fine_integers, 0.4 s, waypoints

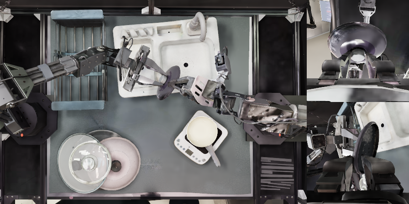R 110 -65 274, 34 72 -61, -26 -55 -80, 12. L 132 -34 242, -38 -91 14, 91 -40 -9, 24. Camera 48 -4 959, 2 -1 -100, 0 -100 1
10987,-6507,27356,-21770,4906,-2339,1197,13162,-3438,24209,13446,9834,-16473,2434

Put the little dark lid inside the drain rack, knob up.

11020,-6446,27528,-21704,4883,-2319,5509,13135,-3433,24046,13500,9916,-16430,0
